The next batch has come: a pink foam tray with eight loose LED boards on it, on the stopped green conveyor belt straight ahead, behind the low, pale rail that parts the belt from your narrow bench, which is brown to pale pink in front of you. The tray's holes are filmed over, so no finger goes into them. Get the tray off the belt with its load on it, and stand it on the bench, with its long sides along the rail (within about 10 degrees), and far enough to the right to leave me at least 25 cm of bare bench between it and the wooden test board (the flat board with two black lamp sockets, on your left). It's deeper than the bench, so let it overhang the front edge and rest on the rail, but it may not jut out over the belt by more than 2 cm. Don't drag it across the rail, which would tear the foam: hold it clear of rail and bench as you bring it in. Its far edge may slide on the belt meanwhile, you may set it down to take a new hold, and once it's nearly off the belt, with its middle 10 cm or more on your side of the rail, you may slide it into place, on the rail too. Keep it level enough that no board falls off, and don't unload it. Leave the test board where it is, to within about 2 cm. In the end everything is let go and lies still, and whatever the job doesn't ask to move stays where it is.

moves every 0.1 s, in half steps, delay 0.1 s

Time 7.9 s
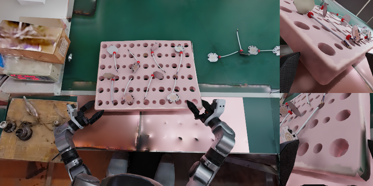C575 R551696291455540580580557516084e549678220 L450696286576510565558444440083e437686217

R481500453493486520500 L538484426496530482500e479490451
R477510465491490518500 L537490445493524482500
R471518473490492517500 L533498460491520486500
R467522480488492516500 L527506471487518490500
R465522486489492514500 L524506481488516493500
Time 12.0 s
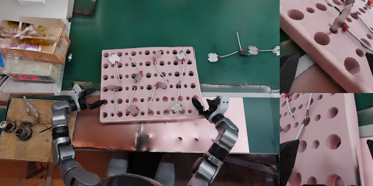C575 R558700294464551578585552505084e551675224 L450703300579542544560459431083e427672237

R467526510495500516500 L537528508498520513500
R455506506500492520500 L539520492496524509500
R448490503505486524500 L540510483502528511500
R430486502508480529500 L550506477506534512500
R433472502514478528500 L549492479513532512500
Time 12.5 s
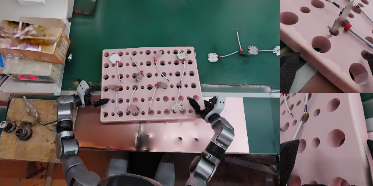C575 R555704295463551577582557502084e549676225 L454705303578550538557467425083e429670242

R440460502521476526500 L546476479517528510500
R448446493526474525500 L549458475519524502500
R455436486530474523500 L555444471518520493500
R460446480525476524500 L560448468514518485500
R460456483519480522500 L561458469510518483500
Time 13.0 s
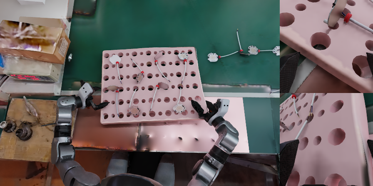C575 R557698291457542580580559512085e552676221 L455702299573557537555482419083e426671237

R459468484513482522500 L559468469508518483500
R457472487511482521500 L555474471505518484500
R457474490510482523500 L552476471503518482500
R456476492511482521500 L549476475503518482500
R455476493510482523500 L549478475502518484500
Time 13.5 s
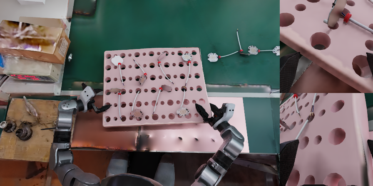C575 R560697287457540581580559513085e553676218 L458700296575555538554483418083e425672232

R455476493511482521500 L549480475504516485500
R454476495511482521500 L548480473504516485500
R454476495511482521500 L547480475502518484500
R450476500511482521500 L543478480502518484500
R449476501510482520500 L543480480502518484500
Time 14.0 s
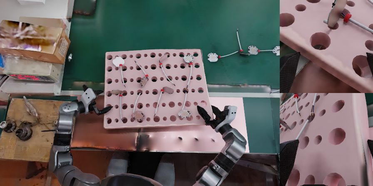C575 R561697285456539581579559514085e554676216 L459700294575555538554484417083e424673231

R448478503510482520500 L542480481502518484500
R448480503510482520500 L542482481501518486500
R449480504510482520500 L542484481501518486500
R448480503509482522500 L542482481501518486500
R448480503509482522500 L540482483502516484500
R448480503509482522500 L542482481501516486500
R448480503509482522500 L542482481501518486500
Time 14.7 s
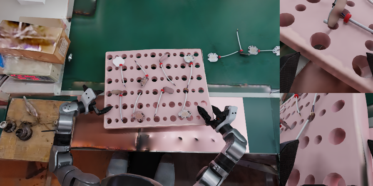C575 R561696285456539581579559514085e554676216 L459700294575554538554484417083e424673231

R448480503509482522500 L542482481501518486500
R448480503510482520500 L539482482501518486500
R448480503510482520500 L539482482502518484500
R466480479507486520500 L555482457504520485500
R484480455506488522500 L571482433507522488500
R495478446505490524500 L581478423510524487500
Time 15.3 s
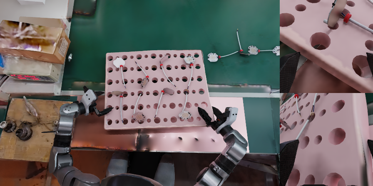C575 R563697283457540581579560513085e555676214 L461700291575555538554484417083e424673229

R497474448506490522500 L584472423511524486500
R498476446504490521500 L585472421509522482500
R502478441504492518500 L584472418507520480500
R488476463507490520500 L569472439506518482500
R489478464506492519500 L568472436506518482500
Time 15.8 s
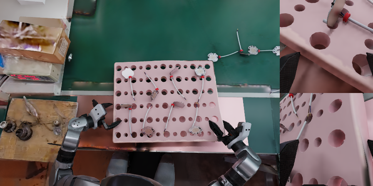C575 R573696268461544581580560506085e559674204 L471700278577552538551487415083e424677216

R497478455504494518500 L573474427504518481500
R508482440502496517500 L582476412503520480500
R495480464505494516500 L569474432503520482500
R497480465505496516500e511482468 L568476431503520482500
R504484455502498517500e513476462 L573478420503520482500
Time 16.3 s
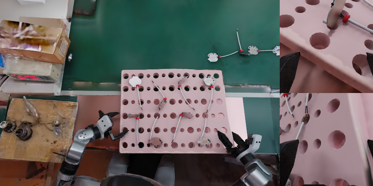C575 R580696257465549580581559500085e562671197 L478699268578549538550487414083e426678207

R512486444499500514500 L579478409503520480500
R515492446499504514500 L579478412506520482500
R518494443498506513500 L583480410504520481500
R510492460502504514500 L572480424503520482500
R505504466500502513500 L569488429502518484500
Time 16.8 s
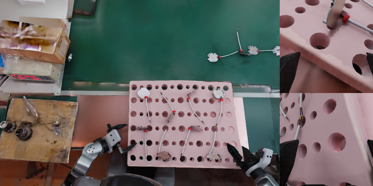C575 R588697245472557577581557488085e564666190 L487701255580547537548487413083e428677198

R505516466499504514500 L568498431502518487500
R500528470499504514500e501492488 L563506437497516488500
R491532478501502516500e500496493 L554508448492514487500
R486524492506500515500 L541508463484508481500
R485518496508498513500 L533502473481502476500
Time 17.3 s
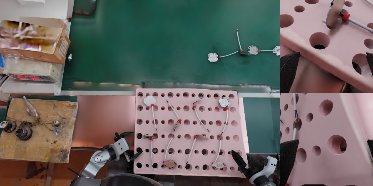C575 R594704238477562575581555479085e565664188 L492707248579550536548487413083e431677194

R494508498507498508500 L520496480478498473500
R501502496506498502500 L505496486477494475500
R512496494504500495500 L493494490483494482500
R525492494503504490500 L482492491490494487500
R535480494504504485500 L479480494500494490500
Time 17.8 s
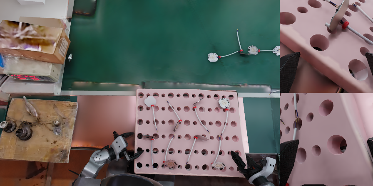C575 R594705238477560576582555482084e565664189 L492706248583542536549473417083e433677192

R542468491504504481500 L479468501507492490500
R540452493507502480500 L483454502513494490500
R539444492509500482500 L485444504517496488500
R538436493510500480500 L485438504518496489500
R538432493510498480500 L485434504520496490500
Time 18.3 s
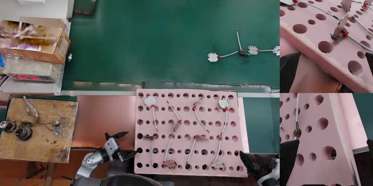C575 R601697238484559579588545484084e567661189 L487699249584534543552476418083e431673188

R525454494505500486500e508472489 L493454500513498492500
R515474494503502492500e504480491 L500478497506500495500
R505494494 L504494495
R504496498 L505498494
R505498494 L505500494
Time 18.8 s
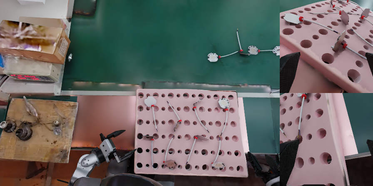C575 R604690238488557581591538487084e568657188 L485692251584528546552482417083e431671186

R506500492 L505500494
R505498494 L505500494
R504496498 L501500496
R503496500
hold
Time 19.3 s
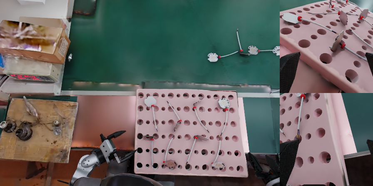C575 R605690237489557581591538486084e568657187 L486692250584528546552480417083e431671185

hold
hold
hold
hold
hold
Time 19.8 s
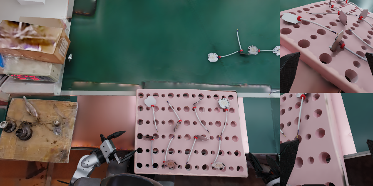C575 R605690237489557581591538486084e568657187 L486692250585528546552480417083e431671185

hold
hold
hold
hold
hold
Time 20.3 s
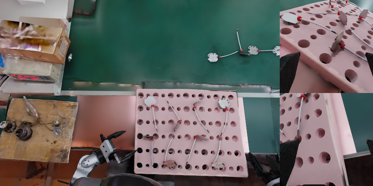C575 R605690237489557581591538486084e568657187 L486692250585528546552480417083e431671185

hold
hold
hold
hold
hold
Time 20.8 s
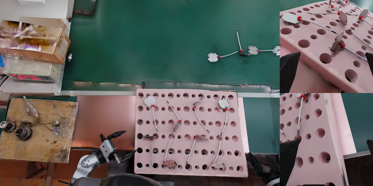C575 R605690237489557581591538486084e568657187 L486692250585528546552480417083e431671185

done
